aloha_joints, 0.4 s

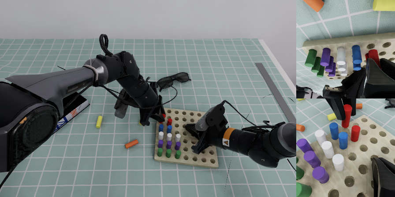R joints 16 109 -28 -37 -46 10, 331 -114 25, 58 60 -55, 71 -70 -1, 0. L joints -33 123 -94 -34 58 -90, 354 -20 58, -9 -50 -86, 98 -21 2, 12. Camera 25 32 554, 63 -2 -78, -2 -100 2
[-0.576, 2.146, -1.634, -0.588, 1.009, -1.570, 0.12, 0.273, 1.896, -0.487, -0.637, -0.811, 0.172, 0.00]

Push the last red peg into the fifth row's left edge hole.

[-0.571, 2.173, -1.638, -0.589, 1.008, -1.567, 0.00, 0.273, 1.894, -0.496, -0.657, -0.776, 0.190, 0.00]
